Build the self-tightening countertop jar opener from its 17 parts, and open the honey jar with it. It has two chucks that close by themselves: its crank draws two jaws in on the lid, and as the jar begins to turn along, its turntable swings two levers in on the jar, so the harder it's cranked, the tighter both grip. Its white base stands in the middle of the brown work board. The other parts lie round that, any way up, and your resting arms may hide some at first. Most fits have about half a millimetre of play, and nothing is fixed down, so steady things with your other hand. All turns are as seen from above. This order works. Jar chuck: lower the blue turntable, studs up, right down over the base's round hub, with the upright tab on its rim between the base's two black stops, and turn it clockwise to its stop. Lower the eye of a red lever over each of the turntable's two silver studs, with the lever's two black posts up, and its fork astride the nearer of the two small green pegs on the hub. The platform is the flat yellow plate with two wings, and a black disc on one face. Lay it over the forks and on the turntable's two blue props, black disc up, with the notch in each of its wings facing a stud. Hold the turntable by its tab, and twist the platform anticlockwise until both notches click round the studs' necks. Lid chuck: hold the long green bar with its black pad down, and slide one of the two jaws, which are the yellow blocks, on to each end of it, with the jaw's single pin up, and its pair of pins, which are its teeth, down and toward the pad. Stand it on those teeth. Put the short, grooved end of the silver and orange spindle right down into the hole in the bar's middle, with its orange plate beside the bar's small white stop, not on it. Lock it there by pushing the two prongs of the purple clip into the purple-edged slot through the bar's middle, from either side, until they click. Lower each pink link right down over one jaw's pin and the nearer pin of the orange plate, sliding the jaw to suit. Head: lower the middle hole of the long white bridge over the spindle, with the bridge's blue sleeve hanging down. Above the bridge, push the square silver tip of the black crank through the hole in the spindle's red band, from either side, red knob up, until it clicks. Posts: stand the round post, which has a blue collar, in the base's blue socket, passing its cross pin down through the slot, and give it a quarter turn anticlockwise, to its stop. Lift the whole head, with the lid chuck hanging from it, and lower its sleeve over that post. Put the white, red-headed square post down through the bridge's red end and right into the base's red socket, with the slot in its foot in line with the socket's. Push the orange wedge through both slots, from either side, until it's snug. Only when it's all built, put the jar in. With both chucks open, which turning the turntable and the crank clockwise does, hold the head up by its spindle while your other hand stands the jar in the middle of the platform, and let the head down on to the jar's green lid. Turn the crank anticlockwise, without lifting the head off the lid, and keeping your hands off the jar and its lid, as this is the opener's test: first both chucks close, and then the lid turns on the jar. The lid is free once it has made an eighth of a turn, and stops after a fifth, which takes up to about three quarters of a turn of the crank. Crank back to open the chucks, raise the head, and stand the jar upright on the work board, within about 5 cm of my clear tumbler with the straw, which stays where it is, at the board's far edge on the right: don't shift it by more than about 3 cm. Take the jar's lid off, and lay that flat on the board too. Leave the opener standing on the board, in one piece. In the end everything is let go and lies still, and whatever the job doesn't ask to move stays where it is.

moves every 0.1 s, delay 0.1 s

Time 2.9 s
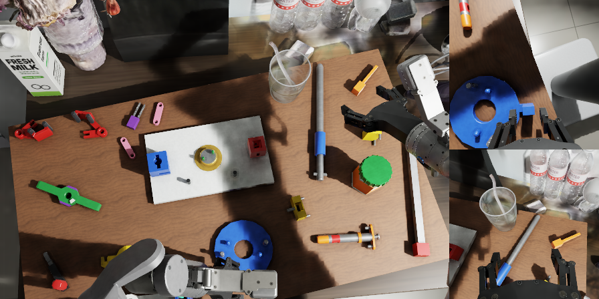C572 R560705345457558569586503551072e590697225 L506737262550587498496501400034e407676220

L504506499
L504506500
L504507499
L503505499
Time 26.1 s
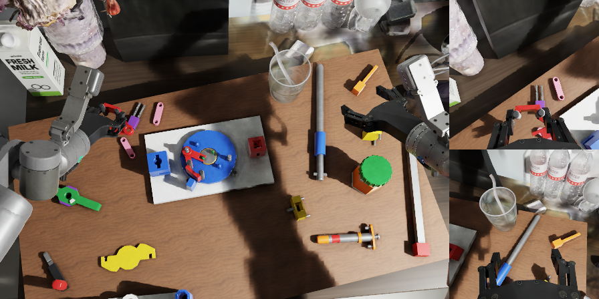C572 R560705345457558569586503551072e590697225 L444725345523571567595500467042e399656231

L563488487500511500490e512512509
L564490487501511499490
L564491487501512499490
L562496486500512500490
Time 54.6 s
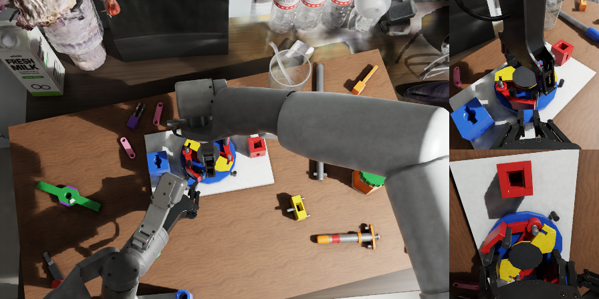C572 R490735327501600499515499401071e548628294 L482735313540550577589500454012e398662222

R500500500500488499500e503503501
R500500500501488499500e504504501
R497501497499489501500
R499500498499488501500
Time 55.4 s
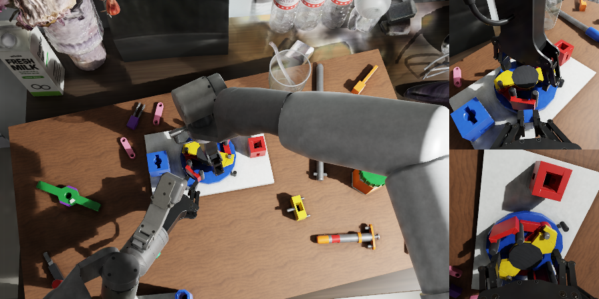C572 R490735327501600499546499411072e548627294 L482735313540550577589500454012e398662222

R500500499500503500500
R500500499500507500500
R499497499500506500500
R499495499
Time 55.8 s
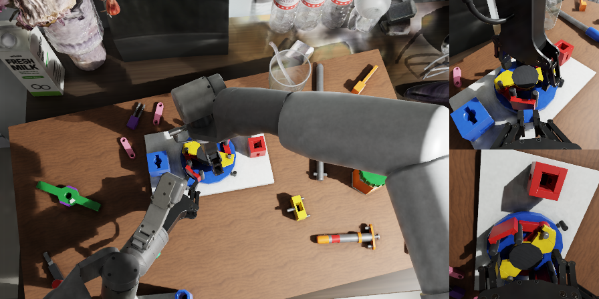C572 R490735327502600500541499409073e548627294 L482735313540550577589500454012e398662222

R499494500
R500493500
R500493499500501500500
R499495499
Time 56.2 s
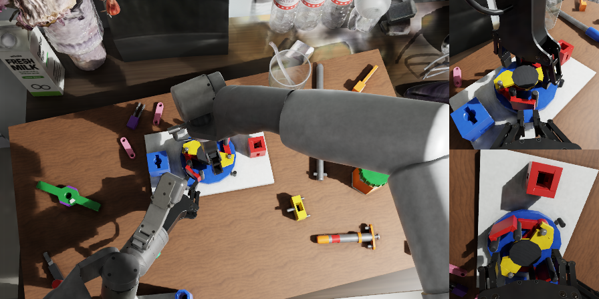C572 R490733327502600500540499408073e549626294 L482735313540550577589500454012e398662222

R499498499
hold
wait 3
L500500500500500500518
L500500500500500500518
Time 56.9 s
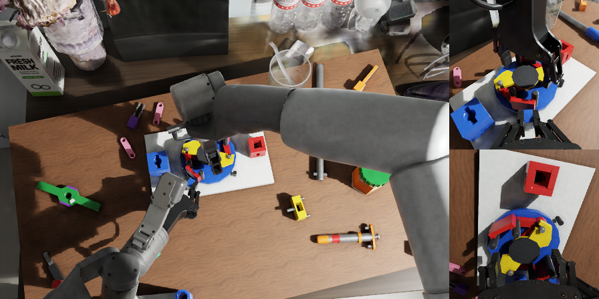C572 R490732327502600500539499408073e549625294 L482735313540550577589500454013e398662222

L500500500500500500515
hold
hold
hold
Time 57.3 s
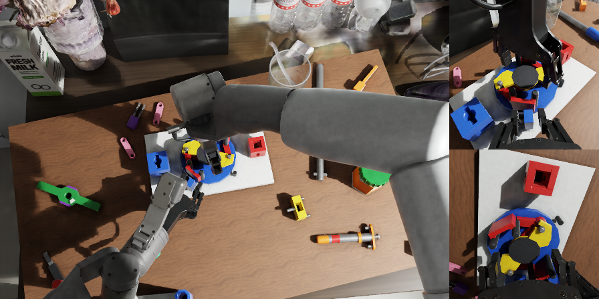C572 R490732327502600500539499408073e549625294 L482735313540550577589500454029e397662222

hold
R500491501 L496496493
R500483501 L492491487
R500482500499507500500 L486488482499505504526
R501485498498514499500 L482486480498510508526
R505488494496522498500 L470487487496516514516
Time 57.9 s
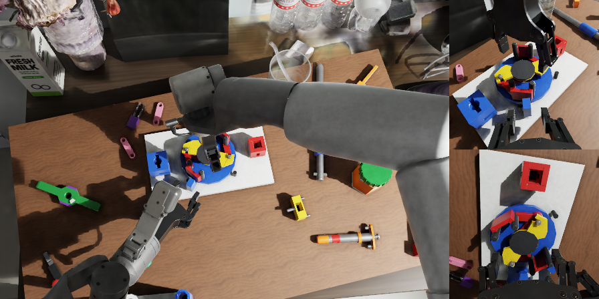C572 R490727327502600498532498405073e550622294 L479732307542553574586502449045e394657217

R507489492495528498500 L462488493494522518500
R510491491495530498500 L453488502495523520500
R511493488495530498500 L450490506495522521500
R512494485494530499500 L448492508495522521500
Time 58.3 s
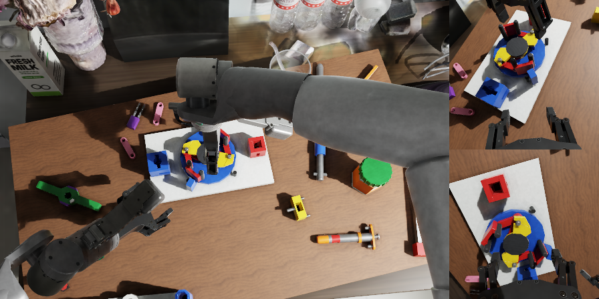C572 R494722324504600491491491401073e554622295 L464729302548571552562515423054e389644213

R512495483494530499500 L449492510495522520500
R517494488495529497500 L449495510494522520500e503489514
R522492489495532496500 L451496510494523520500e505492519
R526492488494536495500e512467496 L454497511495523520500
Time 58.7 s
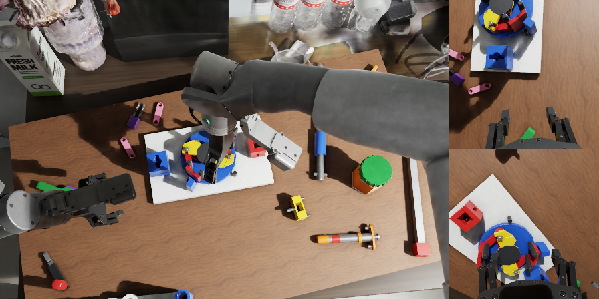C572 R497720318499598482455484412073e559620295 L444728303538588528525519405054e389637217

R528492485492539495500e513464494 L455498511495523520500
R531491487492541495500e518465493 L458503509494523520500
R533491489492542495500e526471493 L459506509494523520500
R533492490492541495500e533479493 L471510507494520517500
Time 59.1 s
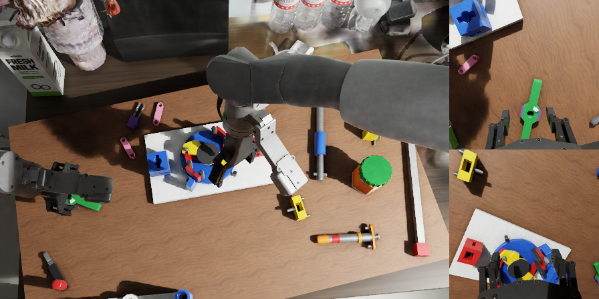C572 R504717312492596474422478442073e565611294 L425728305516598509486511402054e392634227

R531493490493537496500e538487493 L480512505495516515500
R527495492494531498500 L491516502497510509500
R522495492493529499500 L498518501499504503500
R524495495493530499500e545506490 L500512499
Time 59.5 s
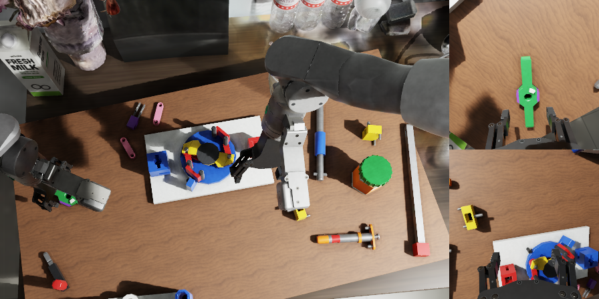C572 R514714308481594471403478491073e579605292 L418734307500600501466501406054e396633236

R524495496494530499500e553513487 L500505498e503494505
R520494494493530501500 Le503492505
R520494495492530501500
R523495500493530501500e547517476
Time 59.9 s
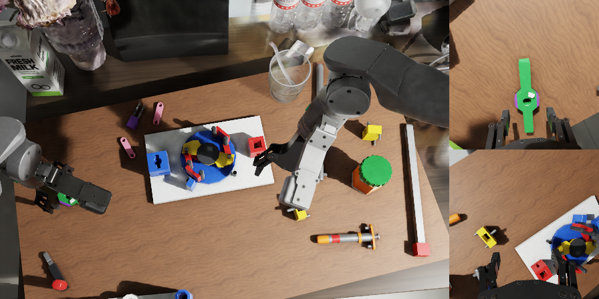C572 R523711307469591472409480536073e598608286 L417736306500600501465501406054e397632237

R525495501493530501500e550525472
R522494502492530503500
R522494505493530503500
R524495509493530503500e534518468 Le503493504
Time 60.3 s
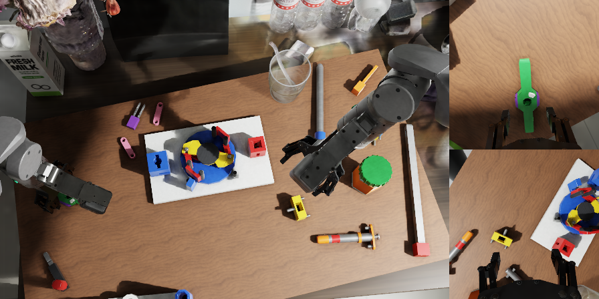C572 R533709308457588479434485574073e615614276 L418736306500600501465501406054e397632237

R525495511493530504500e532521466 Le503492504
R524494515493530506500 L498499501
R524494518494530506500
R524495524494530506500
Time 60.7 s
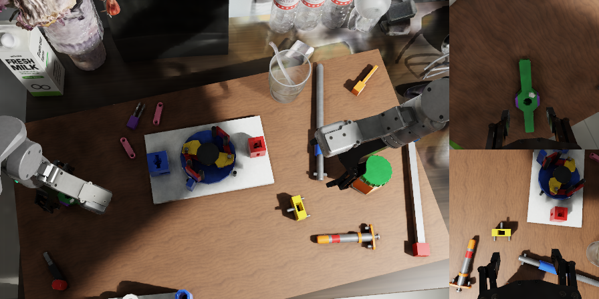C572 R542706314445583492473491596073e627620264 L418736306500600501465501406054e398630238

R523494528495530507500
R520496528496526507500
R517498523497521507500
R511500515498514505500 Le503494504
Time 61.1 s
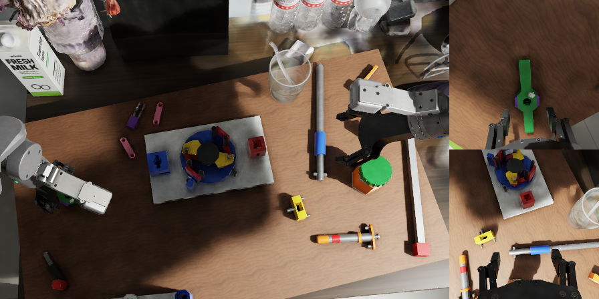C572 R549703325436576510513498599073e632623256 L418736306500600501465501406054e398630238

R507501508499510503500 Le503494504
R503502503499505501500
R501502499
R501502499
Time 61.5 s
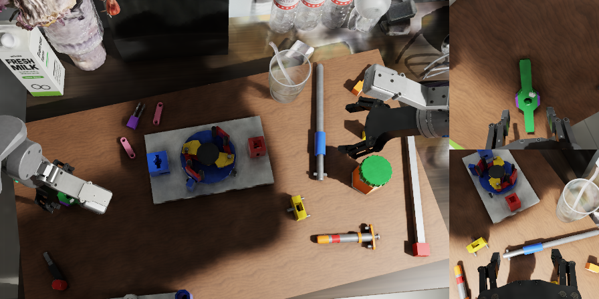C572 R551703329435574517525500597073e633624254 L418736306500600501465501406054e398628239

hold
hold
hold
hold
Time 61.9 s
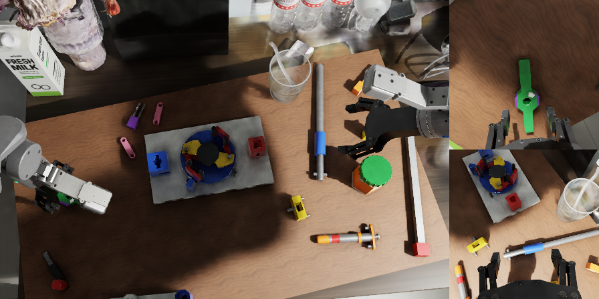C572 R551703328435574516525500597073e633624254 L417736306500600501465501406054e398628239

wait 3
L500507500
L501512500
L500513498498500501500
L499511498
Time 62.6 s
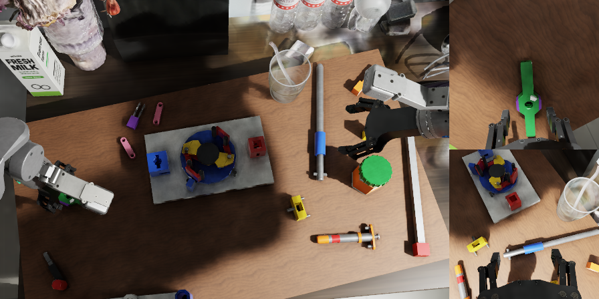C572 R551703328435574516525500597073e633624254 L418738307500600501465501406054e399629240

L500510499
L500509498
L500508499
L499508499
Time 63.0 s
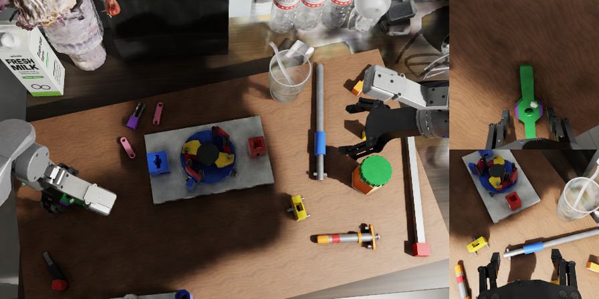C572 R551703328435574516525500597073e633624254 L418742306500600500465500406054e400631241

L499508499
L499506499
L500503499500500500473
L500502499500500500473
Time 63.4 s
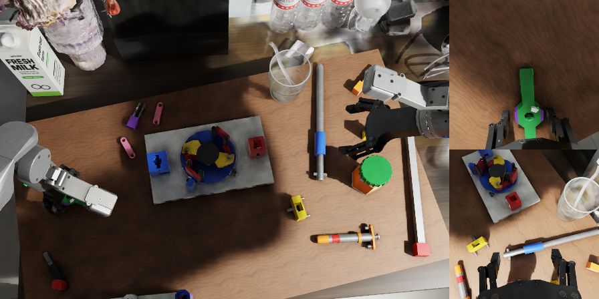C572 R551703328435574516525500597073e633624254 L418744306500600500465500406050e401632242

L499501499500500500483
L499501499500500500489
L499501499500500500489
L499501499500500500489
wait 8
R502501501499500497461 L499493499
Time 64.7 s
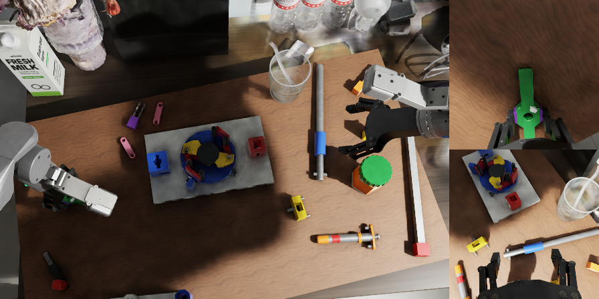C572 R551703328435574516525500597073e633624254 L418744307500600500465500406039e401632242

R504503502499499494461 L499485499
R510505507498498488472 L508475501503506499490
R516509511497497484491 L517470503507512497490
R524515516497495479500 L537470505510518494490
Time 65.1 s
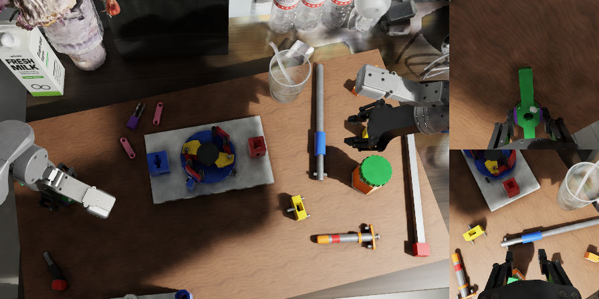C572 R555706329445583513523500597035e631623258 L420738306500600502460502409039e399629239

R533522518495495475500 L553471505511522492490
R534527520494495474500 L563474504510523492490
R534531520495495474500e468499540 L562477505509521492490
R526534513495496477500e471508533 L564479505508521491490e504503506
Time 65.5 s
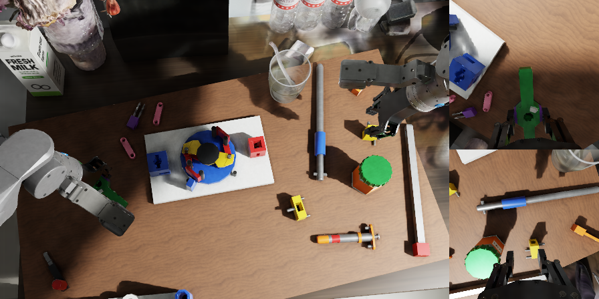C572 R566714336473596505516499599034e622618270 L437728309511598514438518423039e397625236

R516534508495497482500 L564480505507521491490e506506509
R506528504497498491500 L565482504506520490490
R502522500499499497500 L565483504506520490490
R501512499 L565484504505521489490
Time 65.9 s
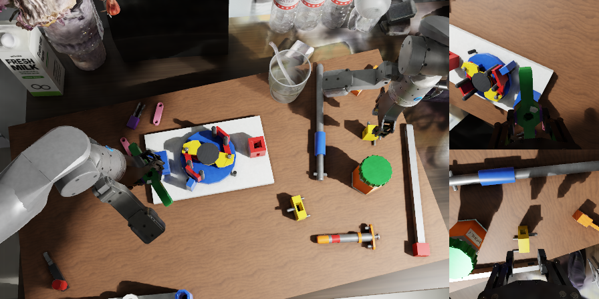C572 R574728341499600500511500599034e611621282 L466720313531593519421536451039e400626241

R499504499 L564484504504521489490
L562484505504521489490
L563484505503522488490e526516524
L552488505502519489490e525518521
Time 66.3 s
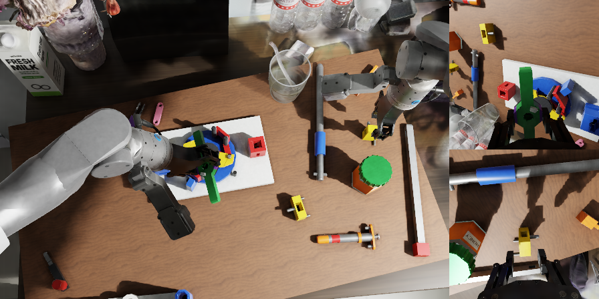C572 R574730341500600500511500599034e610623282 L493713315551585512417552480039e408628250

L542490505501516489490
L524494504500512492490
L512497503500509495490
L504499502500504498490
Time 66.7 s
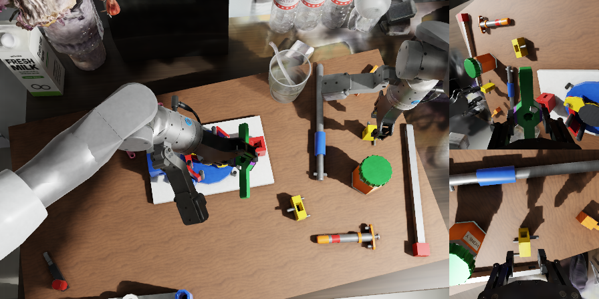C572 R574730341499600500511500599034e610623282 L507710316563578500422563500039e416634257

L502499502
hold
hold
hold
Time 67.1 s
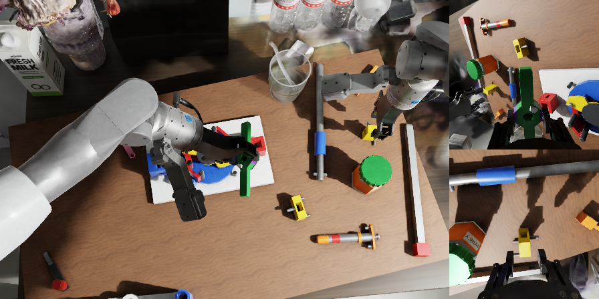C572 R574730341499600500511500599034e610623282 L508710317564577499423564501039e417635257

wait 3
R501507499500499500500
R502512499500498499500
R502512498
R501510499
R501508500
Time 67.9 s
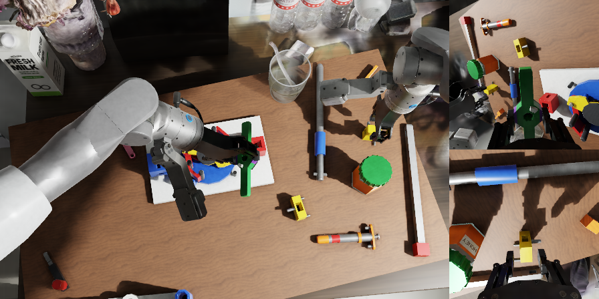C572 R575734340500600500509500600034e609624283 L508710317564577499423564501039e417635257

R500507500
R499506501
R499504501
R499503501e501506499
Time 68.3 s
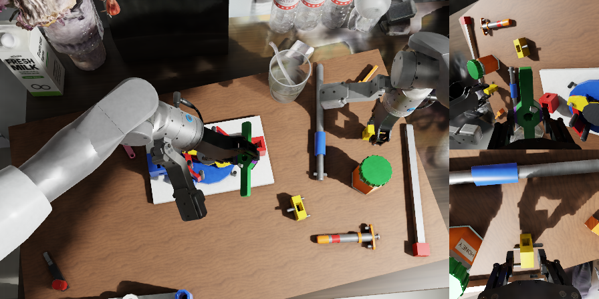C572 R575736340500600500509500600034e609626283 L508710317564577499423564501039e417635257

R499505501e501507499
R500505500
R501503500500500500473
R500501500500500500473
